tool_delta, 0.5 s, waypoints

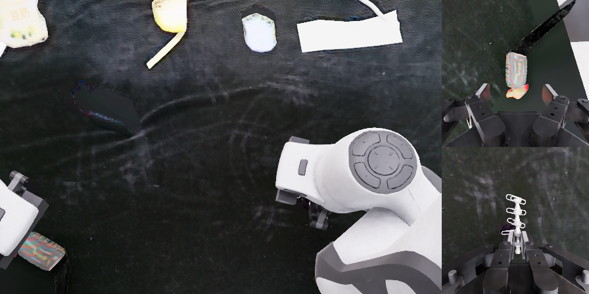R 159 816 269, -2 98 22, 24 -21 95, 10. L -303 753 183, 0 100 0, -46 0 -89, 72. Camera 870, 0 92 39, 100 0 0

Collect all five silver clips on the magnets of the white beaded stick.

R494493510500500494490 L499500500500499501500
